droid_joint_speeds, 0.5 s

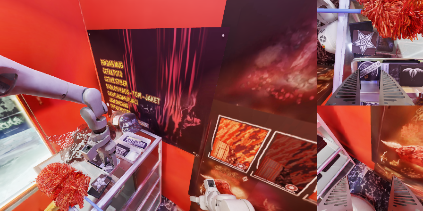R joints -67 0 1 -101 1 -55 0, 439 -226 -213, 48 1 -88, -1 -100 -2, 119. L joints -60 42 143 -88 58 -53 -9, 491 287 31, 0 0 -100, 43 90 0, 55. Base. Camera 58 25 644, 87 0 -50, 0 -100 0

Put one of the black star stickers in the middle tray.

[0.00, 0.00, 0.00, 0.00, 0.00, 0.00, 0.00, 0.01, -0.14, 0.03, 0.00, -0.05, -0.05, -0.10, -0.01, 0.54, 0.000, 0.000, 0.000]
